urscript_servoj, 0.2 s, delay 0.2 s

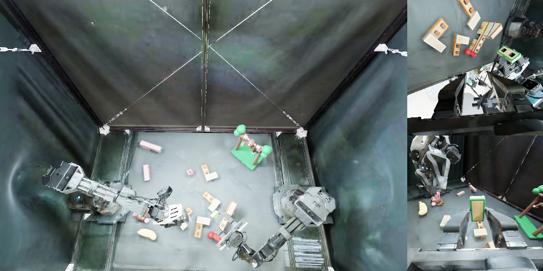R joints 43 12 23 -84 89 115, -90 -61 221, 75 65 -10, 66 -73 20, 30. L joints -18 -14 24 10 42 -123, -114 73 224, -9 -62 -78, 17 -78 60, 45. Camera -223 8 1241, 45 -1 -89, 1 -100 2
servoj([0.7529, 0.2178, 0.4050, -1.4642, 1.5522, 2.0118]) # right
rq_move(129) # right
servoj([-0.3225, -0.2466, 0.4249, 0.1797, 0.7324, -2.1457]) # left
rq_move(67) # left

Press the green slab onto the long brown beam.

servoj([0.7463, -0.1434, 0.5207, -0.9250, 1.5357, 2.1439]) # right
rq_move(255) # right
servoj([-0.4148, -0.2226, 0.5777, 0.5091, 0.7392, -1.8187]) # left
rq_move(63) # left
